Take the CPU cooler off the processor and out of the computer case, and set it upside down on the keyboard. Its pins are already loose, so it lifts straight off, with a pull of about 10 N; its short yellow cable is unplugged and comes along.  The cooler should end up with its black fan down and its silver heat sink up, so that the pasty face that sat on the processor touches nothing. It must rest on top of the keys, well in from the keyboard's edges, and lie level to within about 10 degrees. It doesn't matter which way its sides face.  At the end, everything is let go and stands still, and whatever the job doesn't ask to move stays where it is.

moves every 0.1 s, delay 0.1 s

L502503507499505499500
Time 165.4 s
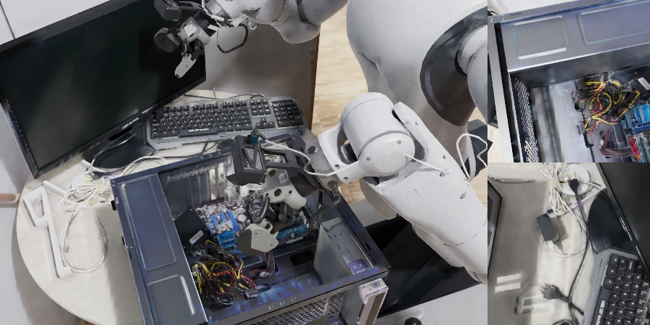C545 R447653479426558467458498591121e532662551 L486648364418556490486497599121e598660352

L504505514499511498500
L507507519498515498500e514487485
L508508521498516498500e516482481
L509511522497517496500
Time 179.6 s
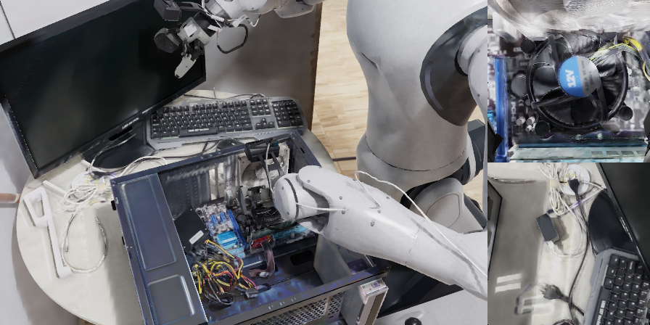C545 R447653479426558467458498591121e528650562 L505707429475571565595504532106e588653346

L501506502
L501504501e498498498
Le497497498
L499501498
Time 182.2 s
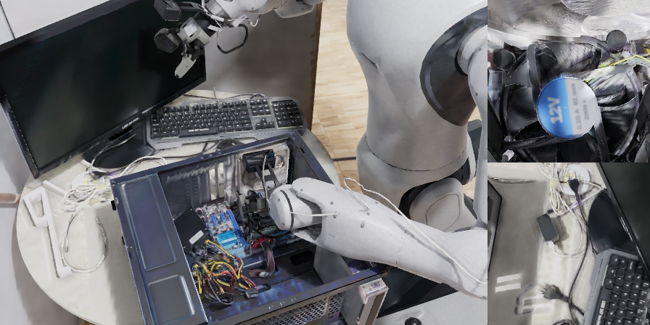C545 R447653479426558467458498591121e528650562 L502719433473571566594506532093e586657351

hold
L500500500500500500514
L500500500500500500510
L500500500500500500507
hold
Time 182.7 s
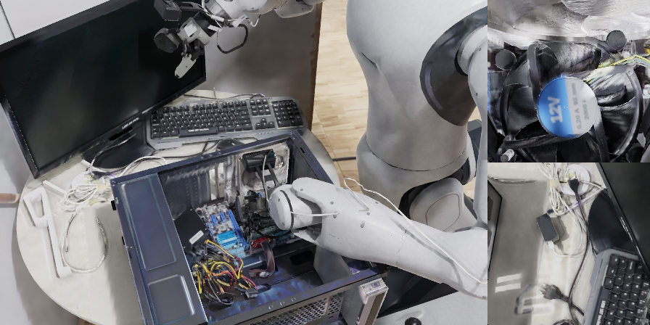C545 R447653479426558467458498591121e528650562 L502719433473571565594507532102e586657351

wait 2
L501502501499501498500
L501503500498502497500
L499502500498502497500
L498502500499501497500
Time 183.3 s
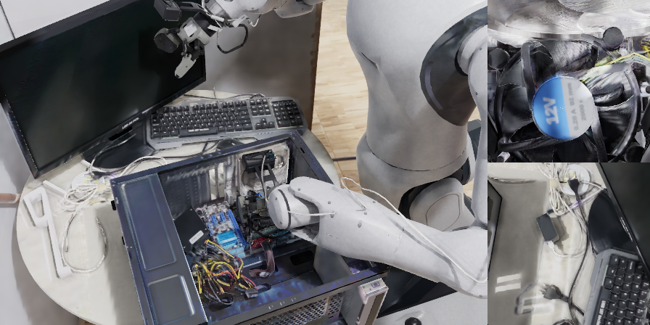C545 R447653479426558467458498591121e528650562 L503720433476572565595504531102e585657351

L499502501
L499502500
L500501500499501499460e495497498
L500500501499501500460e495496497
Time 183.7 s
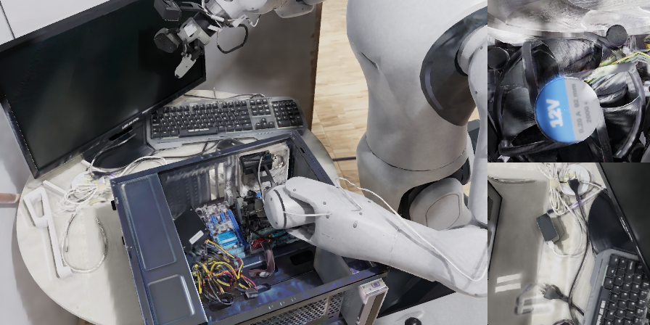C545 R447653479426558467458498591121e528650562 L503720433478573564595502530099e583657351

L500501500499500500460
L500501500500500500460
L500500500500500500460
hold
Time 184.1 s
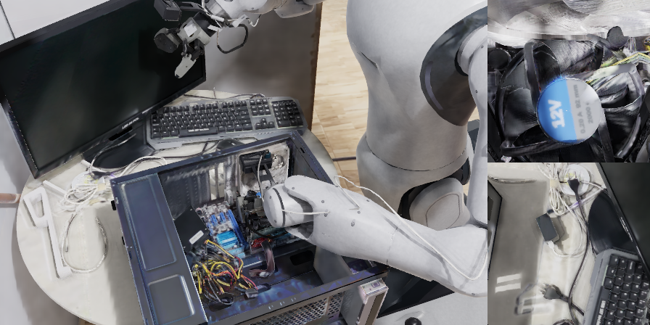C545 R447653479426558467458498591121e528650562 L502720433478574564595502530095e582656351

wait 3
L501499498
L501498497
L502498495
L502497494
L501497493
L502496494
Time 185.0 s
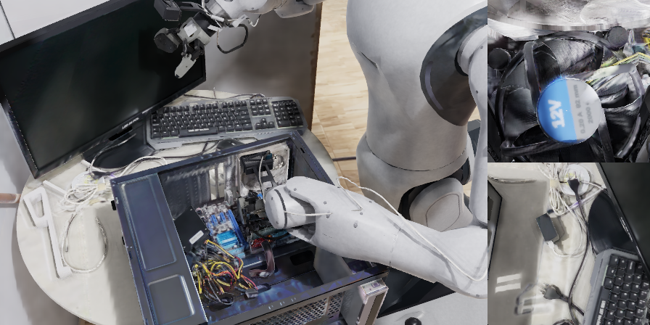C545 R447653479426558467458498591121e528650562 L503720431478574564595502530095e583655350

L501493496
L500491498e498493493
L499493500e497494495
L498495500
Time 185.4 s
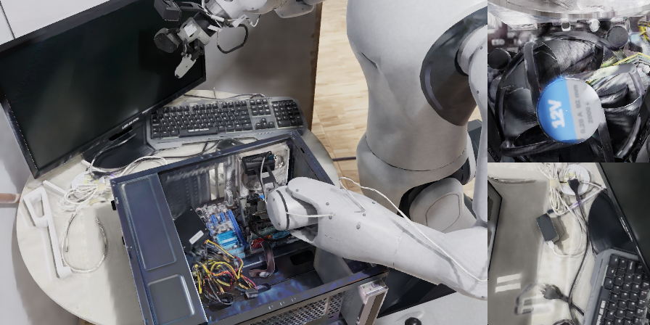C545 R447653479426558467458498591121e528650562 L504718430479574563595502530095e583654348

L499496502
L499497502
L499497501
L498497501
L499498501
L499498501
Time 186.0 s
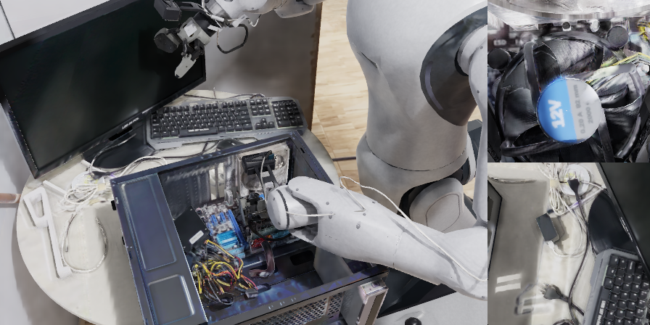C545 R447653479426558467458498591121e528650562 L504718430479574563595502530095e583653347

hold
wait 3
L500490500
L500481499
L498471496
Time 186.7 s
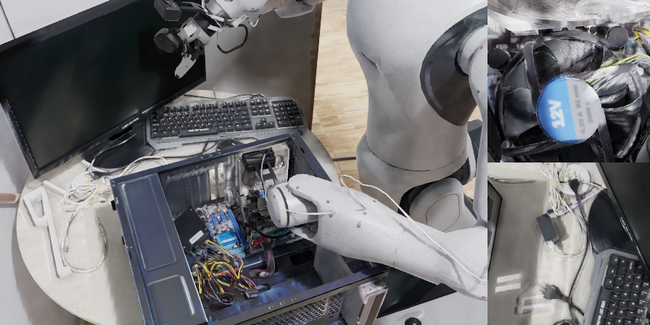C545 R447653479426558467458498591121e528650562 L504715430479574564596502530095e583653347

L498467494
L497475495
Re499494505 L496476492
Re499493505 L497471490
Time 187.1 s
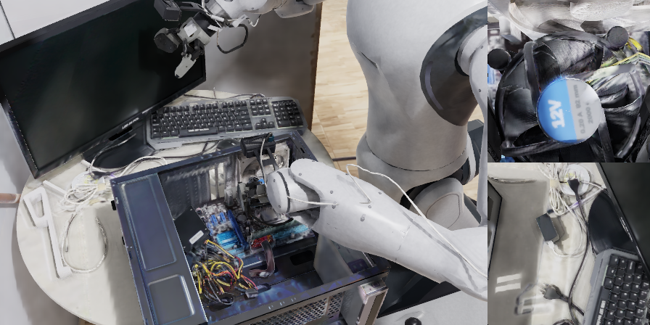C545 R447653478426558467458499591121e528650562 L504703429479574564596502530095e583649343

L495469489
L495469490500499500490
L495468489501499499490
L494467489502499499490
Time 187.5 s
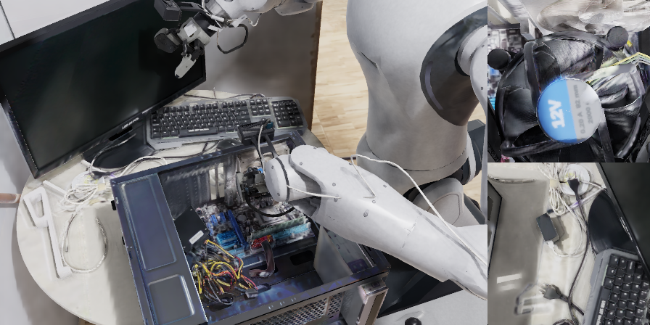C545 R447653479426558467458498591121e528648563 L502691425479573565595500530095e582644340

L494467490504497497490
L493466492506496496490
L492467492506496496490
L492469493509494493490
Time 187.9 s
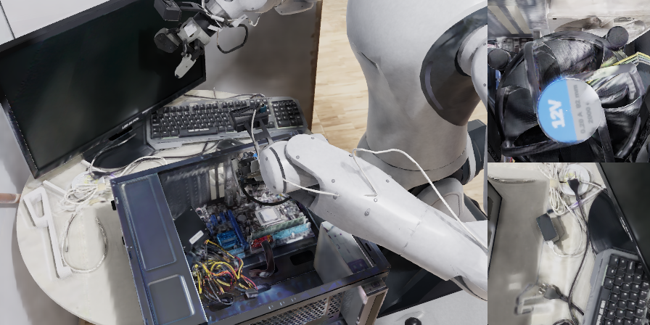C545 R447653479426558467458498591121e528648563 L500676423480569570594493533095e580639337

L491468495512492491490
L490474496513492491490
L490480498513492491490
L491486500514492490490
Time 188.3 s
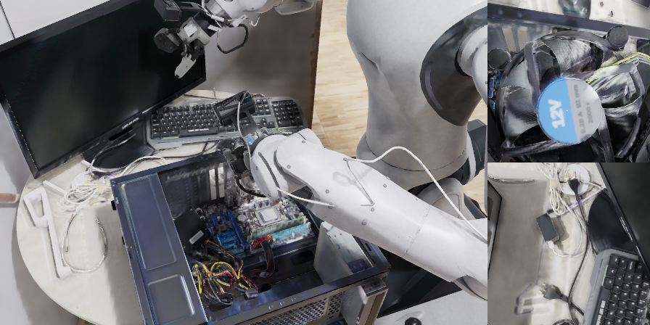C545 R447653479426558467458498591121e528648563 L497664422481558579588474540095e579636336

Re500495503 L491487501514492490490
R507499494497495502500e509498507 L491490502514492489490
R513498488495491504500 L491491503514492490490
R521500485493488504500 L492493503514492490490
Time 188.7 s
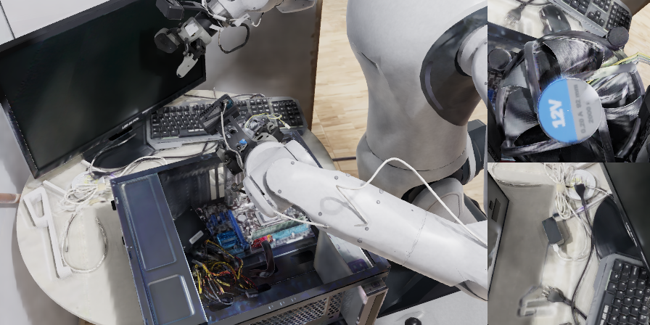C545 R448651476426555462454500589121e531648564 L494658423479543588578453542095e580637336

R524499482491486505500 L493493503514492490490
R526500481491485505500 L492494504514492489490
R526502481491486505500 L492494504515492489490e504514507
R525501482491486505500 L492495504515492490490e505515508
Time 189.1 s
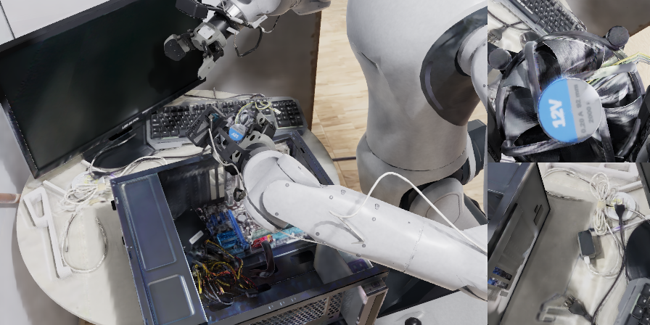C545 R458649468432542440436504576121e542651567 L490654425474528592565434538095e581640338

R525501481491485504500 L492496504515492490490
R524500482491486505500 L493496505514493490490
R523500482491486505500 L493496505514493490490
R523500482491486505500 L492496505514492490490
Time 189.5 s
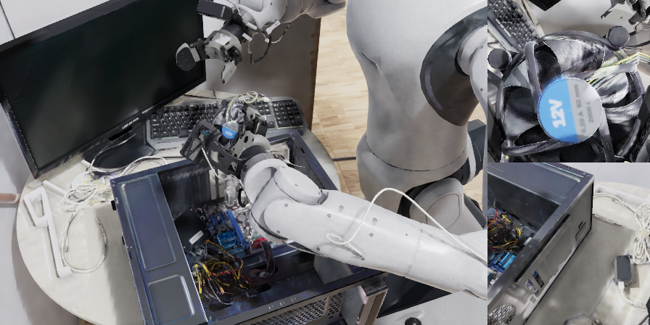C545 R468648459445527421419506559121e551653568 L487651427466512593550418529095e583645340

R523499482491486505500 L493496505514492489490
R523501482492486505500 L494495505514494490490
R519501485493488504500 L495496504512495492490
R513501489494491502500 L496498503509495494490
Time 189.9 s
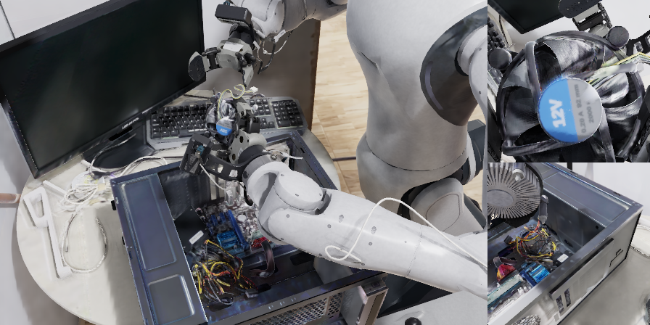C545 R478647451461513409408504539121e554654567 L483649429457500590535408516095e585649343

R510499491495493502500 L497498503508496495490
R509499491496494502500 L497498504508497495490
R508499492497495502500 L497499503507497495490
R506498494497496502500 L498499502505497496490
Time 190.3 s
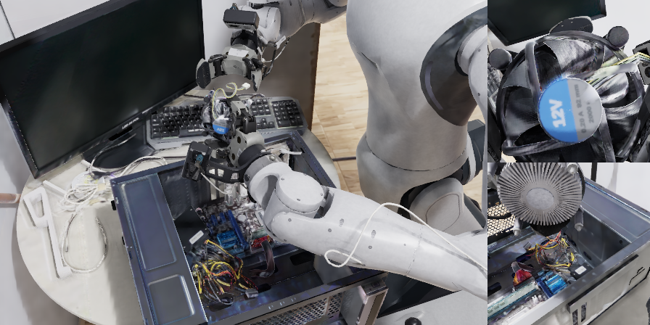C545 R483646447471506404404503529121e554656566 L482647430451493587527404507095e587652345

R505498495497497501500 L499499502504498497490
R502500497 L500499502503499498490
R502500498498498501500 L499499502504498498490
R504499497498497501500 L498498502506497497490
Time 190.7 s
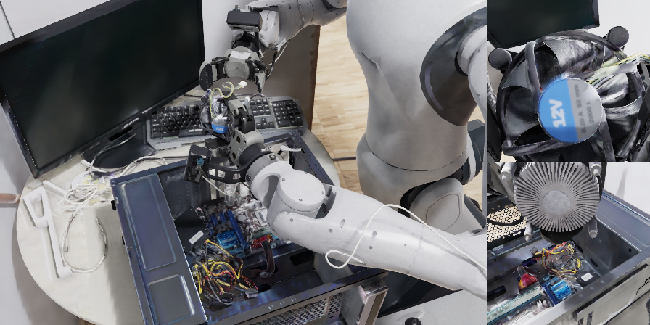C545 R485646445475503403403501525121e553657565 L481647430448490585522403503095e588653346

R504499496498497501500 L498498503506497495490
R504498496498497501500 L498498503505498496490
R501499498 L500498502503499499490e502507506
Re502504496 Le502505505
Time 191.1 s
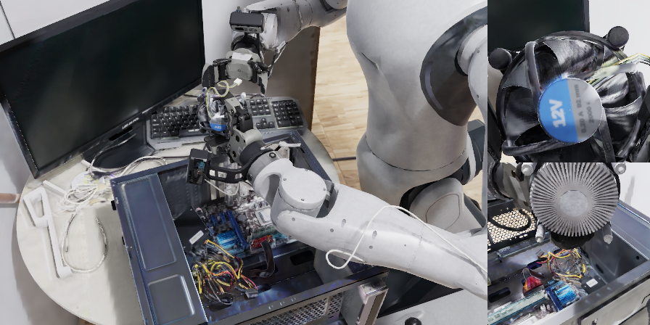C545 R487646444479500402402500521121e553657564 L479646431443487581518402496095e589655348

Re503504497
hold
hold
hold
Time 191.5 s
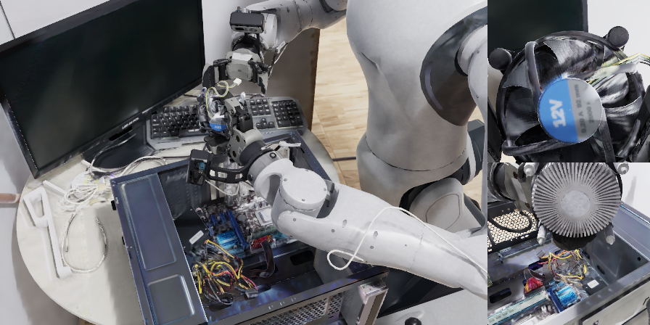C545 R487645443480500402402500520121e552659563 L479646431443487581517402496095e589656348

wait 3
R497500485
R494500471
R496497475
R496496477
R496499476
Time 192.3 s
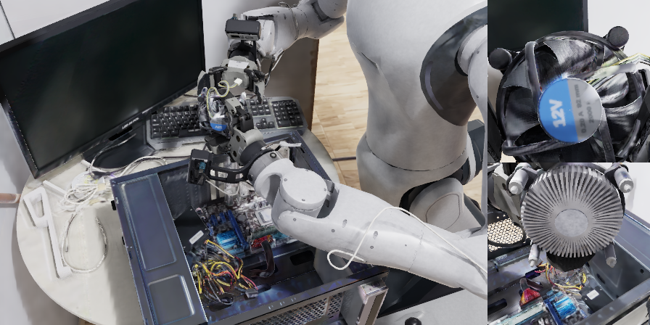C545 R485646435479500402402500521121e548663557 L480646431444487581517402496095e589656348

R497498477
R497498481
R499499488
R500499490500500500495
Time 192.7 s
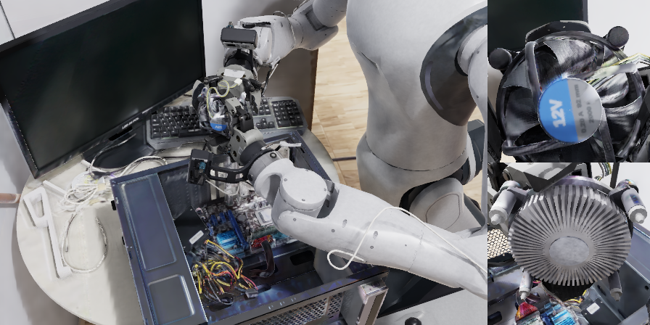C545 R483645427479500402402500521121e543667550 L480646431444487581517402496095e589656348

R499500490500500500495
R499499491
R499500492
R500500492
